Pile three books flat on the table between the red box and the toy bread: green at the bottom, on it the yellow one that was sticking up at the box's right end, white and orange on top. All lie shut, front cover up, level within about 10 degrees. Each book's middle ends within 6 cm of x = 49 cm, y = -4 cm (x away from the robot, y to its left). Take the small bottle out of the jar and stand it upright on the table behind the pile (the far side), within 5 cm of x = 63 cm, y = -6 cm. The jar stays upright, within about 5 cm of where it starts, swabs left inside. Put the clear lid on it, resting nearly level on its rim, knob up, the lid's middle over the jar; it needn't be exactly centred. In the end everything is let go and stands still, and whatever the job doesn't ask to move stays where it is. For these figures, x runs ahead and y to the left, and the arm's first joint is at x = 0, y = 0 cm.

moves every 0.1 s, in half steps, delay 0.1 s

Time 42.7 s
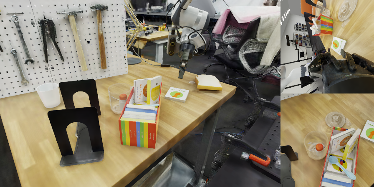C529 R546574427471554421504583555049e585468388

R484452462534456516500
R484460453534456518500
R483466448534456518500
R480470444534456518500
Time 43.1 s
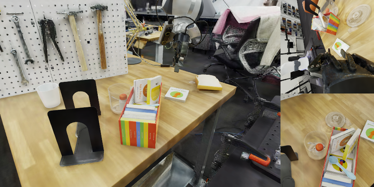C529 R542567424483566426485572568049e580454380

R478472443534458518500
R475472441534458518500
R473472440534456518500
R473472440534456518500
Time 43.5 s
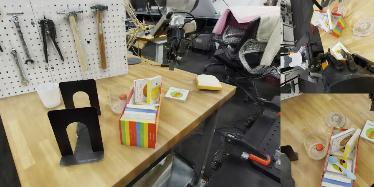C529 R536563418491577436466558574049e576442369

R470472441534456518500
R468472440534456518500
R468472442534456518500
R469472443534456518500
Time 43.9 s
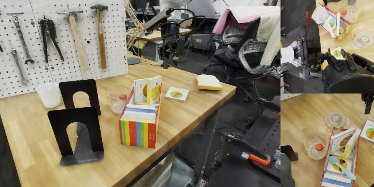C529 R528559409497587451444539573049e577430356

R468472445534456518500
R467472446534456518500
R466472445534456516500
R465474447533458515500
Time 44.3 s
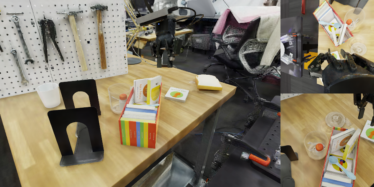C529 R521556402498594467428522566049e580422347

R476480460524468510500
R479486466516476508500
R483492477512482507500
R482498483509484505500
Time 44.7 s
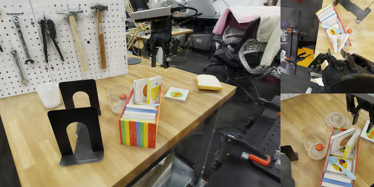C529 R517553395497597476420512559049e583418340

R482500488507486504500
R482500488508488502500
R484500492508488502500
R484498492506490501500
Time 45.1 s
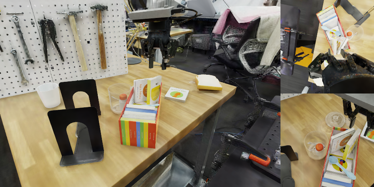C529 R514553392496598479417508555049e584417338

R484498492506490501500
R483498493506492501500
R488498498504494500500
R493498501
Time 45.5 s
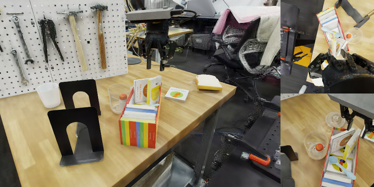C529 R512553390496598481415506553049e584417337

R495498504
R496498507
R496498507
R496498507
